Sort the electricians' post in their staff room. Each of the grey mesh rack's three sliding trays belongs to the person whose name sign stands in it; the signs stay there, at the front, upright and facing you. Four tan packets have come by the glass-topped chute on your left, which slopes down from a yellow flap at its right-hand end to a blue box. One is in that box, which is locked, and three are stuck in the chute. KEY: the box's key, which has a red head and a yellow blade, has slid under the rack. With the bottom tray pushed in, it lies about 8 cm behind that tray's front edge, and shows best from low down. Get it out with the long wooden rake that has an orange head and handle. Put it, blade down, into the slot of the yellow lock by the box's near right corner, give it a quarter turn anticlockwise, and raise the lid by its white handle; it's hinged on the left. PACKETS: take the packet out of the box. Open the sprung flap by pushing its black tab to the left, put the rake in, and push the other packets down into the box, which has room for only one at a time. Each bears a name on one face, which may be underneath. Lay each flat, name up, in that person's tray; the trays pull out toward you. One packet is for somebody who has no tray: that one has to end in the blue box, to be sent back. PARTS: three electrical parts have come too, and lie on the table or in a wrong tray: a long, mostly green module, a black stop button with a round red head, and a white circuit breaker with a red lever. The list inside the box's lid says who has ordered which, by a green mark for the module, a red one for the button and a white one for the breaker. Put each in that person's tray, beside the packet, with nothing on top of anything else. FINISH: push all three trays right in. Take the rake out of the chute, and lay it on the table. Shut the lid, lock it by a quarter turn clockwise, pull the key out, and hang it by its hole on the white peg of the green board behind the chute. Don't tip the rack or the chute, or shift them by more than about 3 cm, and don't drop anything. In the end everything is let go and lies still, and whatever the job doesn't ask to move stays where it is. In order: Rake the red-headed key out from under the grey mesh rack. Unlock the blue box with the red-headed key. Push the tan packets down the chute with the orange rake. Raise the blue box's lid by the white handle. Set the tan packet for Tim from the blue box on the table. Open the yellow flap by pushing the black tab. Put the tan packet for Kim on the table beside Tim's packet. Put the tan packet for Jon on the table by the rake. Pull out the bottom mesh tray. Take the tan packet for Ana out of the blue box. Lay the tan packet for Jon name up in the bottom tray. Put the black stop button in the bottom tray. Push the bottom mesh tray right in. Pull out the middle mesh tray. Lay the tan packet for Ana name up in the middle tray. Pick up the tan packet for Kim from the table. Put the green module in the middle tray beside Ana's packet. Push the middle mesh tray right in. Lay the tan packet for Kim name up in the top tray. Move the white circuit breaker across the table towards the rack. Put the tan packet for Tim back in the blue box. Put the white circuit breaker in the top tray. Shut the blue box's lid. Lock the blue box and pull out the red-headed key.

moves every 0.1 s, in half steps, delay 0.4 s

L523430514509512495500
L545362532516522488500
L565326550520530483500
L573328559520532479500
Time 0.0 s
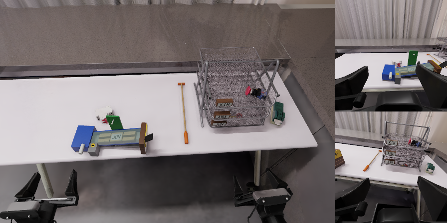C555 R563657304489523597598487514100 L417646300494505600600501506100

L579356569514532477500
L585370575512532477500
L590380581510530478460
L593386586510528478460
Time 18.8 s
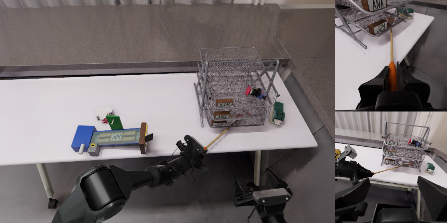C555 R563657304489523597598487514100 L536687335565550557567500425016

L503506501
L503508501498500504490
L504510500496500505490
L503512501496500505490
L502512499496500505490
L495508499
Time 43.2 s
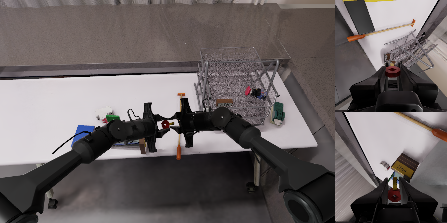C555 R500654347437568539510556418023 L498649343563561547491446583029

L498504504
L497504502
L498504501
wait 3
R521486485498498497500 L481474492505506504490
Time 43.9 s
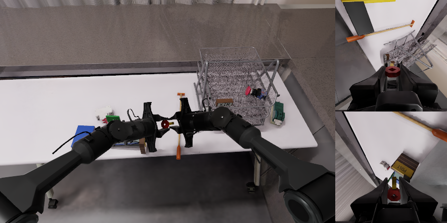C555 R500654347437568539510556418023 L498650343563561548490445583029

R540470469499498494500 L462448483509510507490
R543514451499482468500 L441448486520530530490
R540568441500466442500 L424462497530548550490
R535610449503454424527 L405486505533560567490
R533624454507448414527 L393496508532564574490
R536618474513448413514 L375510505526564578490
R538606486520446413500 L361522501520562581490
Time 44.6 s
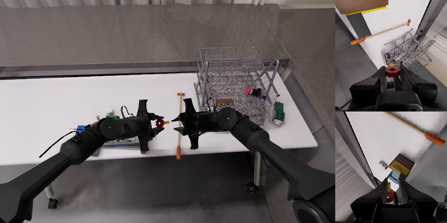C555 R505654341443574535523556420023 L490644342561566545509438578029

R535584505529444415500 L351540496512562579490
R531568517534440417500 L348552491506560576490
R521548527537442425500 L351562484498562571490
R512532532537444434500 L353570480493562567490
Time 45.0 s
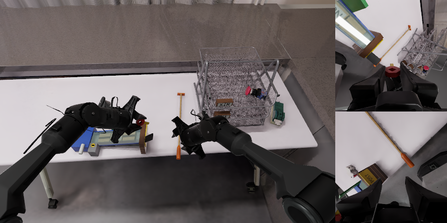C555 R509672334472592527568539438049 L471645342544582536560443556029

R503518533535452446500 L361572474486560559490
R501508532532458453500 L368570467481558553490
R504504526524474467500 L389566466477550544490
R510502520515486479500 L406564468478544537490
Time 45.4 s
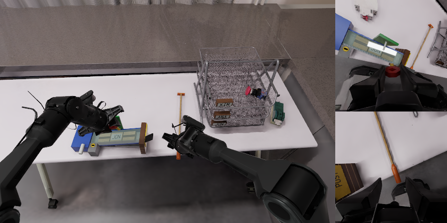C555 R510681336496592539594517470049 L447652341520594529591471529029

R515500514510494485500 L439562480482528525490
R517500513507498489500 L465560493488514514490
R517500513507498489500 L483544499492506507490
R517500513507498489500 L489528497493502504490
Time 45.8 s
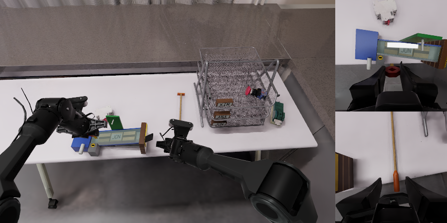C555 R508682338502587549599504489049 L428661338503598520600496502029

R515500510506498490500 L490518492493502504490
R511498507504498491500 L491514489493500504490
R508498505503498493500 L489514490493500504490
R505498501 L489514490492500502490
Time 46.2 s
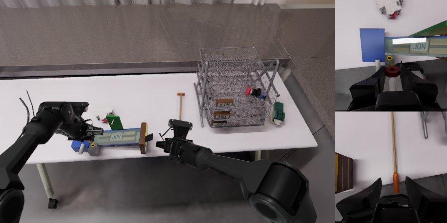C555 R509682339503587550599503489049 L425667338500598517600501496029

L492512491494500501490
L495510491
L498506492
L497502495
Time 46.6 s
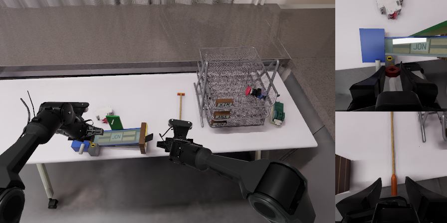C555 R510682340504585552600500491049 L425667338500599517600501496029

hold
hold
hold
hold
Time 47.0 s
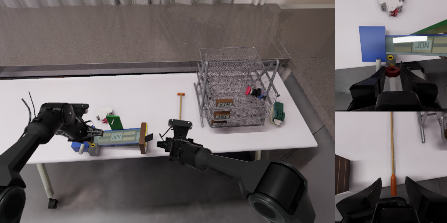C555 R510682340505585552600500491049 L425669337499599515600501496029

hold
L501506509501500502490
L501512518
L502518522502500503490
L502516527
L503512524507498503490
L505510520505498501490
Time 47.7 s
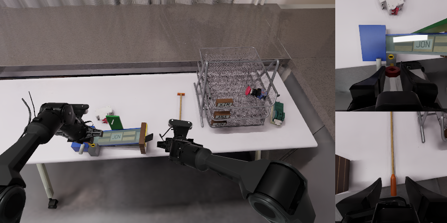C555 R510682340505585552600500491049 L424670337499599513600502495029

L506504518505498501490
L505498513
L504494511
L504494511
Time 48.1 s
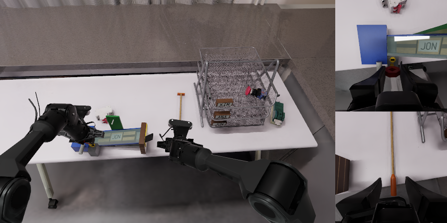C555 R510682340505585552600500491049 L424674339497599513600504496029

L506498510
L506502510
L504508507
L503510505
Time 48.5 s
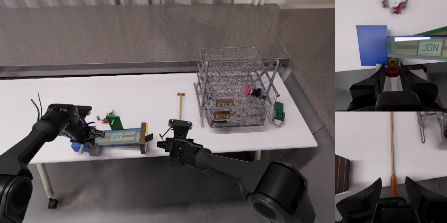C555 R510682340505585552600500491049 L424674339497599512600504496029

L503516501
L503520501
L501524502
L501528502
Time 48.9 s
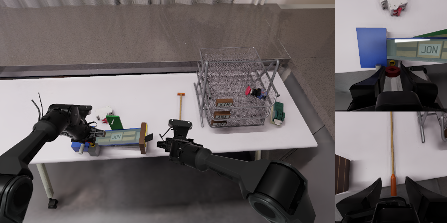C555 R510682340505585552600500491049 L424675340497599514600504496029

L499518503
L499508503
hold
hold
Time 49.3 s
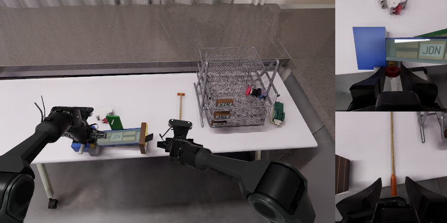C555 R510682340505585552600500491049 L424678340497599514600504496029

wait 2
R503528498498500501488 L499496505502474499490
R506556494497498499488 L497494507503450498490
R504568495497498499494 L497494507503430498490
R497570499 L495492508503420501490
